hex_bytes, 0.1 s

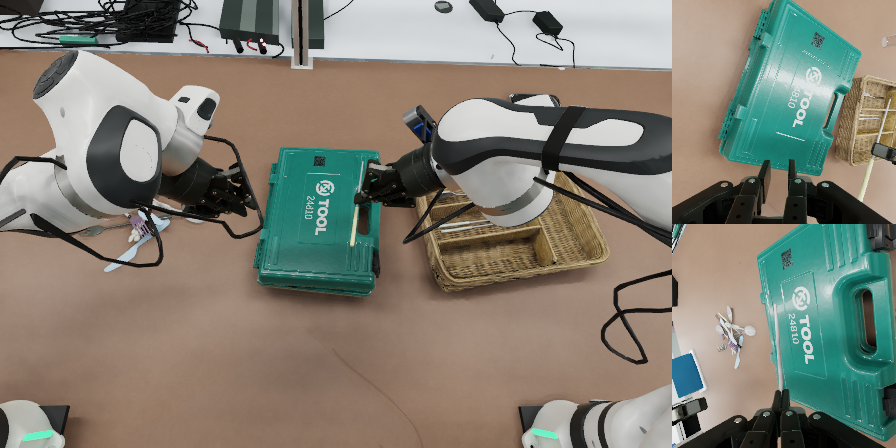R 85 667 393, -65 76 6, 75 65 -15, 3. L -118 650 360, 55 83 12, 78 -56 27, 21. Camera 903, 5 89 45, 100 -6 0

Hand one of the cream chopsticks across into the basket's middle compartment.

88F8F477677C86A926FFF8E871081A8C686271DC3B
